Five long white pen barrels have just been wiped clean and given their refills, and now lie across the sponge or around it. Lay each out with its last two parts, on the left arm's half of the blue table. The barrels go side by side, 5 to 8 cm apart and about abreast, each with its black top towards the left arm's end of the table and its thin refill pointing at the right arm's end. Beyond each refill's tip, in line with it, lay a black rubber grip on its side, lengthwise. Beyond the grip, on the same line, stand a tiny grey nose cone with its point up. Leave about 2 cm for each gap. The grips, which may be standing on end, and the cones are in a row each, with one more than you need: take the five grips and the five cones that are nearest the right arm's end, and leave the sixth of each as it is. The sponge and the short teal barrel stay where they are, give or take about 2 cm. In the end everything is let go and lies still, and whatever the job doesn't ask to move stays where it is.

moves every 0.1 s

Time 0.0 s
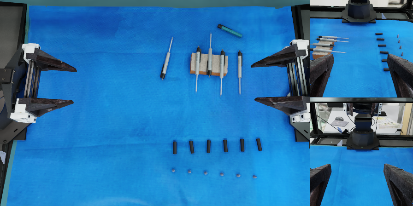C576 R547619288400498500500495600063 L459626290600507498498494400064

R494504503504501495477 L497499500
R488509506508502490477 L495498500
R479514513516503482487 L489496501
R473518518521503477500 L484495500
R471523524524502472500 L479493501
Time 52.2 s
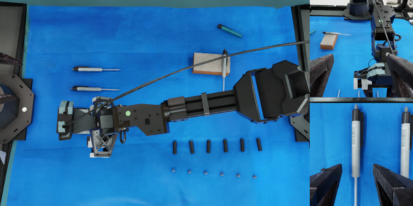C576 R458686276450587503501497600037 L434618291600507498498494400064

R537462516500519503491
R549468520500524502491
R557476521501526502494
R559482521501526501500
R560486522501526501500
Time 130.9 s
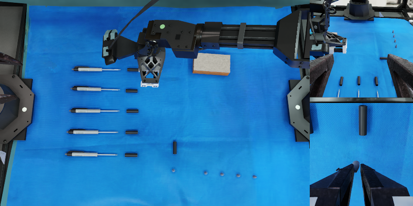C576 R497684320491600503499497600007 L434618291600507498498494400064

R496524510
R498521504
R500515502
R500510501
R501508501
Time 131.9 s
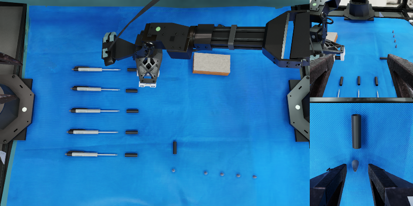C576 R496690322491600502499498600026 L434618291600507498498494400064

hold
R502501500
hold
R502501500
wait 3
R501490500
R501479500
R508468486
R511459472
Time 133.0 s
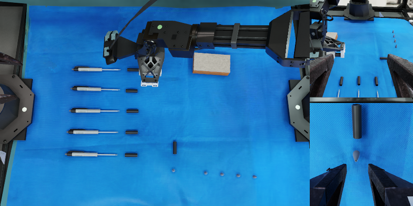C576 R499686321494600502501498600026 L434618291600507498498494400064

R522461451
R529470432500497502500
R533478424500497502500
R535484424500497501500
R537488427
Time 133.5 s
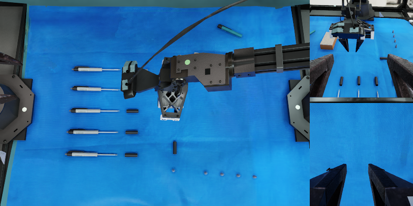C576 R512677293493600502502498600026 L434618291600507498498494400064

R538492428
R538494428
R539497427500497501500
R537500430500497502500
R536502433
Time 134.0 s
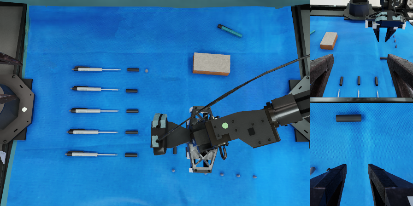C576 R528677263492600502502498600026 L434618291600507498498494400064

R530505444
R526507453
R517509469
R512509480
R507508490
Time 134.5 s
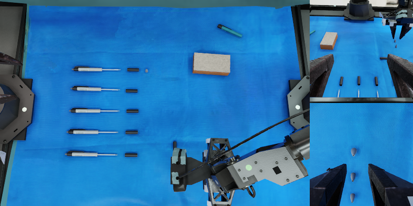C576 R536679247491600502501498600026 L434618291600507498498494400064

R504506495
R503504497
R503504497
R503504497
R503504498
R503504498
R502503499
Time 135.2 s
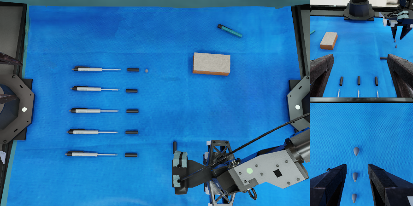C576 R536680246491600502500498600026 L434618291600507498498494400064

R501502499
hold
hold
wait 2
R500508501
R500515500
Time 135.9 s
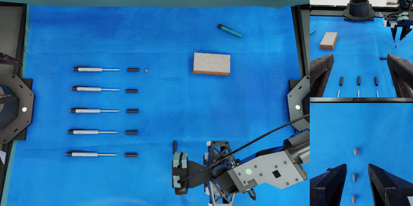C576 R537682246491600503500497600026 L434618291600507498498494400064

R500520500
R499522501499500500500
R499518500
R499513501
R499509501
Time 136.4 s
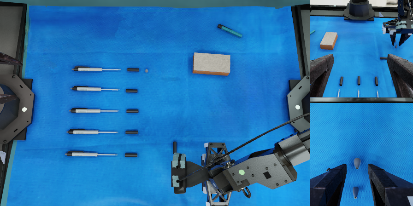C576 R537690246491600502500498600026 L434618291600507498498494400064

R499506502
R499503502
R499501502
R499500502
R498499501
R499500502
R499500502
hold
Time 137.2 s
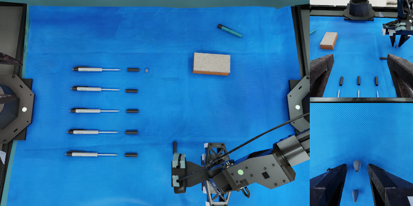C576 R537691246491600502500498600026 L434618291600507498498494400064

R499500501500500499474
R499500501500500500474
R499499501500500500487
R499499501500500500493
R499499501500500500493
R499499500500500500493
R499494500
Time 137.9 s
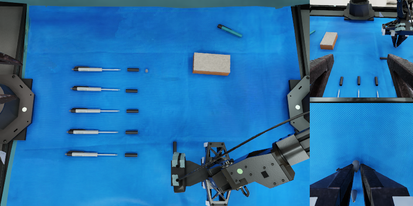C576 R537691246492600502500498600007 L434618291600507498498494400064

R499488499
R498481499
R496476497
R495478497
R496483497
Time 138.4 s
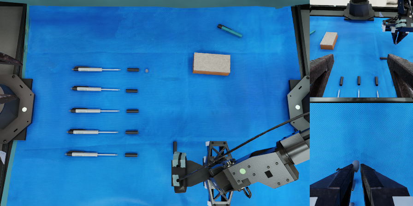C576 R538687247494600503499497600007 L434618291600507498498494400064

R496488497
R496490497
R496491497
R496491496
R496491497
R496492497
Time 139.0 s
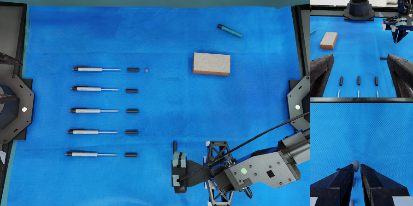C576 R538685246493600503500497600007 L434618291600507498498494400064

R496493497
R498496498
R499498499
hold
hold
R496494506
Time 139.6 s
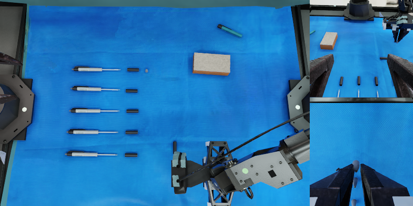C576 R537684246492600502499498600007 L434618291600507498498494400064

R492488512
R478485532
R466485549
R457489562
R455494567
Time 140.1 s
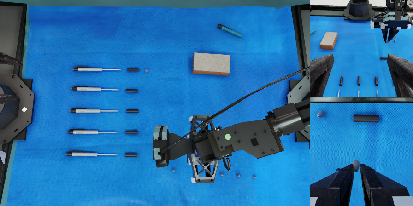C576 R527677260491600501498498600007 L434618291600507498498494400064

R455503567
R455508567
R455513566
R456515566
R460520559
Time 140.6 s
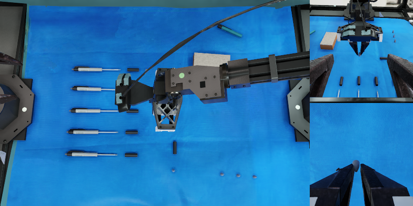C576 R504679292491600502498498600007 L434618291600507498498494400064

R463524555501502499493
R475528537
R485529524
R492524510
R496520503
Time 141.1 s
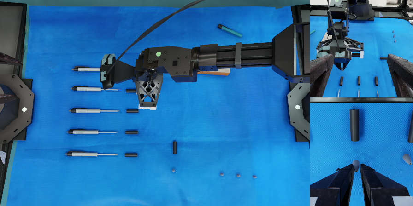C576 R496688305491600502500498600007 L434618291600507498498494400064

R499513500
R500508500
R501507500
R500506501
R501506500500500499520
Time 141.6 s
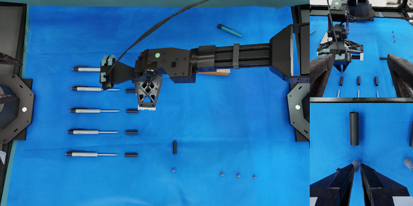C576 R495689305491600502500498600009 L434618291600507498498494400064

R501506500499500499520
R501505500499500499515
R500502501
hold
hold
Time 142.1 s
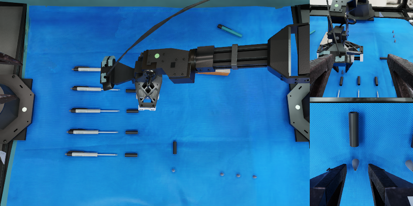C576 R496690306492600502500498600026 L434618291600507498498494400064

hold
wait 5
R500490500
R500480499
R508470489
R516460479
